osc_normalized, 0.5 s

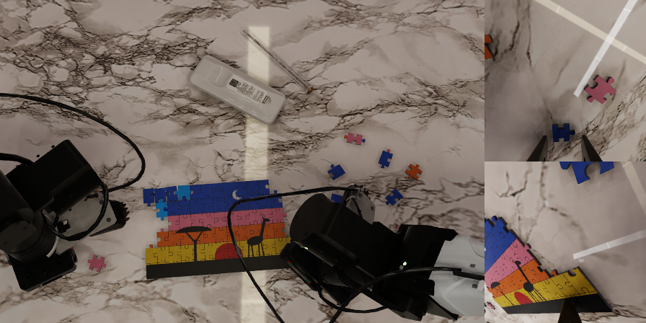R 153 -83 17, 20 44 -88, -54 -70 -47, 0. L 147 225 20, -4 -2 -100, -89 -45 4, 29. Camera -2 -4 859, 32 -1 -95, 2 -100 2

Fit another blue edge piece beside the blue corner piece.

[0.000, 0.000, 0.000, 0.000, 0.000, 0.000, 1.00, -0.006, 0.008, -0.023, 0.003, 0.002, 0.000, 0.37]
